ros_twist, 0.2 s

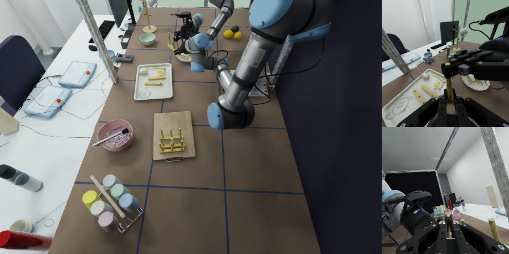R 503 -34 326, 44 90 4, 87 -42 -25, 9. L 494 -24 246, 49 -61 -62, -78 -62 -1, 18. Camera 357 1109 1015, 3 -57 -82, -100 -4 -1

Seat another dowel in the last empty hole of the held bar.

right_twist: {linear: {x: 0.003, y: -0.003, z: -0.006}, angular: {x: 0.00, y: 0.00, z: 0.00}}
right_gripper: {position: 0.000}
left_twist: {linear: {x: 0.000, y: 0.000, z: 0.000}, angular: {x: 0.00, y: 0.00, z: 0.00}}
left_gripper: {position: 0.000}
